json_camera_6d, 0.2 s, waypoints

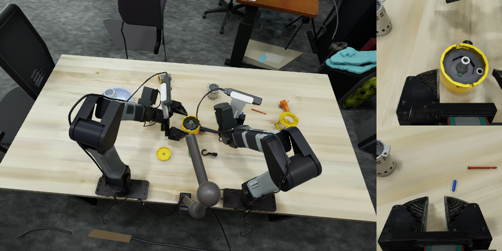R 204 -60 933, 32 -40 86, 93 32 -20, 27. L -8 -12 909, 86 21 47, 6 86 -50, 93. Camera 846, 2 -50 -87
{"right": {"position": [0.204, -0.060, 0.933], "rotation": [0.197, -0.856, -0.478, 0.926, 0.322, -0.195], "gripper": 0.027}, "left": {"position": [-0.008, -0.012, 0.909], "rotation": [0.511, -0.457, -0.728, 0.063, 0.864, -0.499], "gripper": 0.093}}

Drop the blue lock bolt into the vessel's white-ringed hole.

{"right": {"position": [0.225, -0.057, 0.934], "rotation": [0.281, -0.799, -0.532, 0.850, 0.465, -0.248], "gripper": 0.026}, "left": {"position": [-0.008, -0.012, 0.909], "rotation": [0.511, -0.457, -0.728, 0.063, 0.865, -0.498], "gripper": 0.093}}
